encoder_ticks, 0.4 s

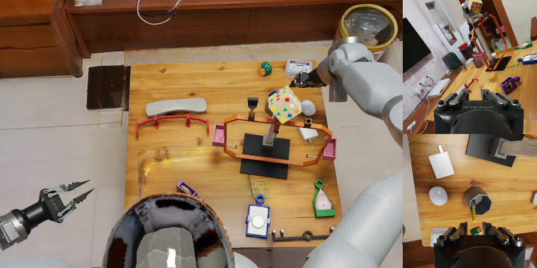R joints 30 53 -107 57 -52 37 10, 670 -326 151, 33 28 -90, -10 96 26, 29. L joints 37 15 64 -116 -16 -44 -13, 308 259 244, 60 -74 -30, -77 -43 -48, 23. Camera -64 -32 1318, 44 0 -90, 0 -100 0
2386,2649,826,2694,1456,2474,2157,29,2464,2219,2777,726,1864,1553,1905,23

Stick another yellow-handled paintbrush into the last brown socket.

2396,2682,772,2677,1470,2449,2187,30,2417,2221,2823,724,1864,1559,1908,24
